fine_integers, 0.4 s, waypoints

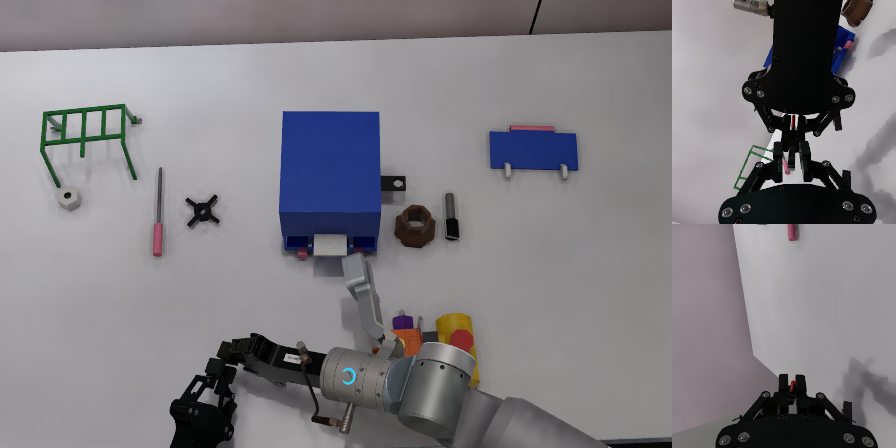R 443 70 74, 37 85 -38, -16 -34 -93, 6. L 418 80 76, 92 -38 5, -13 -43 -89, 15. Camera 114 -25 1039, 45 -4 -89, -9 -100 0
44287,6955,7438,-19261,4104,-2614,629,41778,8004,7562,-13667,12796,-18445,1542

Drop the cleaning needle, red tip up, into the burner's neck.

44278,6507,7759,-19313,3700,-2742,0,38739,9256,8357,-13698,12808,-18441,1626
